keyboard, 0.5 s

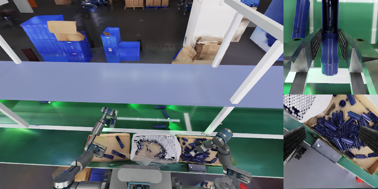R 411 1084 375, -5 98 21, 83 -7 56, 92. L -331 1244 766, 2 95 32, 100 0 -4, 28. Camera 1302, -1 74 67, 100 1 0

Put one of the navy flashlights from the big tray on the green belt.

L> a1 f7 w3 e1 x28
